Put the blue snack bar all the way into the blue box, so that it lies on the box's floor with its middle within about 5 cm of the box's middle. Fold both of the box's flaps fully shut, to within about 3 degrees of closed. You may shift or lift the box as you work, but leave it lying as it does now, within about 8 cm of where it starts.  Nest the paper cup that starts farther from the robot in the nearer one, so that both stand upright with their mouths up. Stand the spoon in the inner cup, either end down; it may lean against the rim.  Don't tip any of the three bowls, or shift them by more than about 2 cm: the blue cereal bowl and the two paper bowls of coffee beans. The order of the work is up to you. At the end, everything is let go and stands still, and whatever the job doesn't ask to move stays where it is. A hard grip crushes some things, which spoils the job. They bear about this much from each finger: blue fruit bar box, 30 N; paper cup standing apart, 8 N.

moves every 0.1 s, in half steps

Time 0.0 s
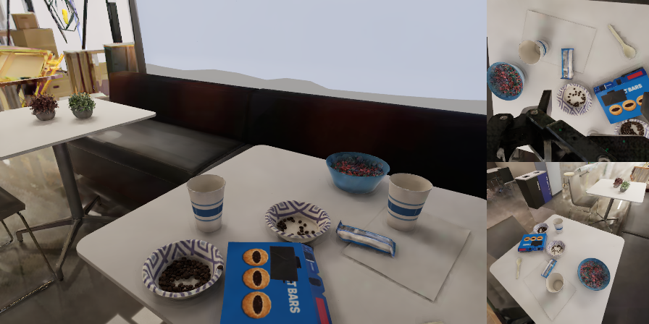C524 R565489344513597521449525418088e664431283

R457532516508514506500
R416564533517530513500
R378592547525542517500
R365608558529548516500
R359612564531550516500
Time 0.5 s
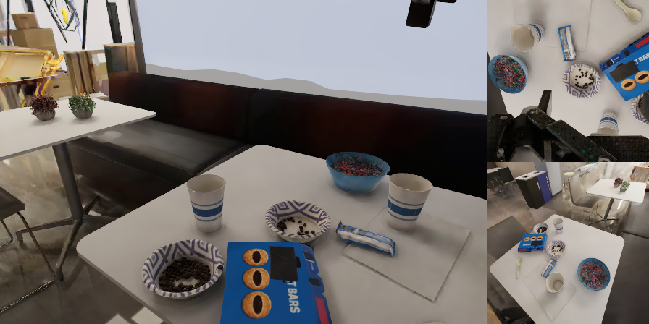C524 R549501350509595530431528433088e654427286

R355610564531550518500
R353606562529552520500
R347600561527552521500
R341598561527550523500
R335600561525550523500
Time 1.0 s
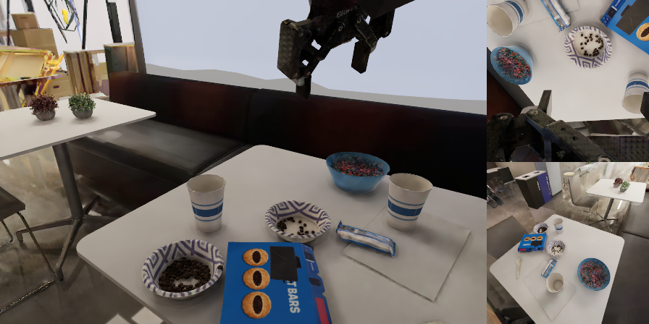C524 R525521360511587547411530465088e628424301

R331604561523550525500
R329610560524552527500
R333612561523554525500
R335614559523556523500
R335614557525556521500
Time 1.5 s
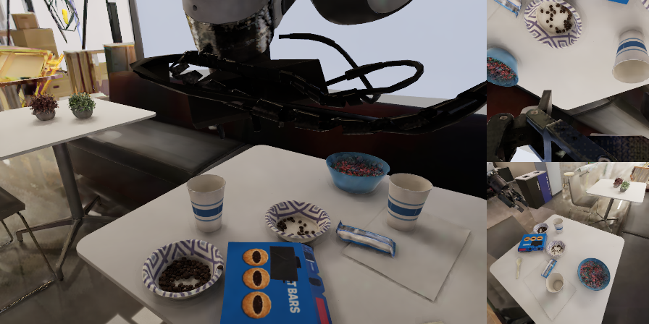C524 R499541370513580558402518498088e599436327

R335614559527556521500
R347616565527552519500
R360616568525550519500
R392618578521540515500
R419618585519534511500
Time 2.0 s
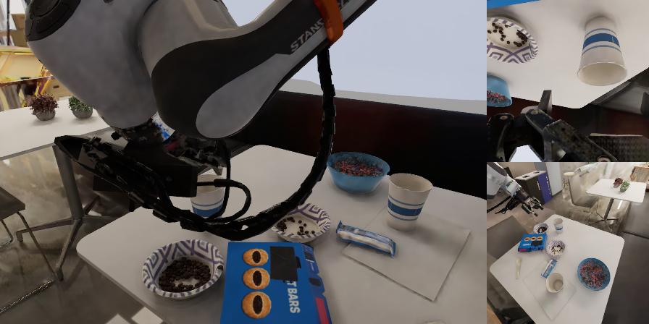C524 R476563381522574564404504527088e572464334

R455612589514524507500
R479606587510516503500
R487568563506508504500
R484530537504504504500
R481502517
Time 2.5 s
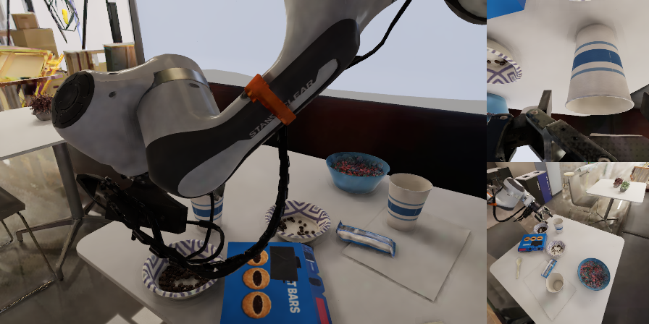C524 R475580392527571565407502536088e565481337

R480488507
R482488505
R486492503
R490496503
R494498504
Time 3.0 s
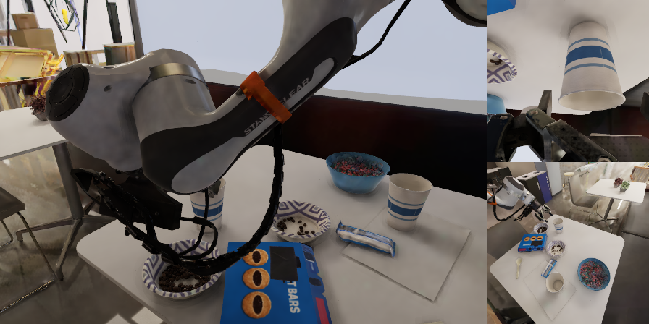C524 R473579393525571565407500536088e565482336

R498500504
R500502504
hold
hold
hold
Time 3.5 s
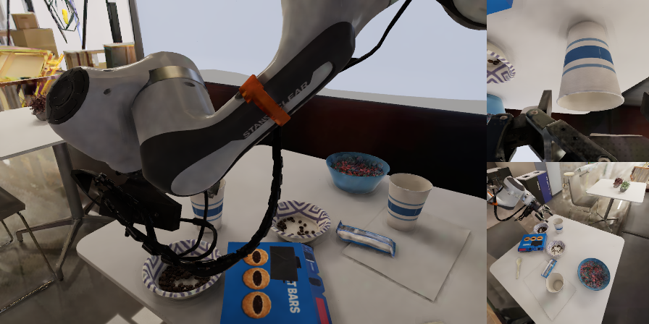C524 R472579393525571566407500536088e564483336

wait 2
R505516514
R510536530
R512552541
R513564549
R513566551
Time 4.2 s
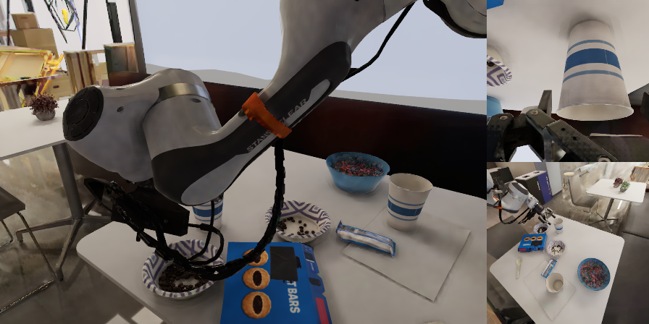C524 R475585399526570567407501536088e564486338

R513564553
R509552546
R506542538
R501526522
R497516510
